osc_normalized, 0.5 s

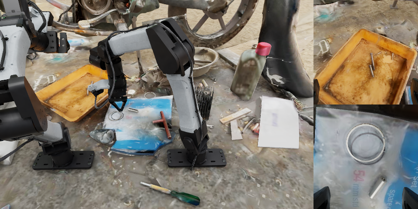R 216 52 89, 2 0 -100, 99 11 2, 74. L 278 271 304, 82 -2 -57, -1 -100 1, 98. Camera -448 -93 636, 76 0 -65, -1 -100 -1

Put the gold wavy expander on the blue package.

[-0.007, 0.046, -0.095, -0.034, 0.027, 0.149, -0.51, 0.000, 0.000, 0.000, 0.000, 0.000, 0.000, -1.00]
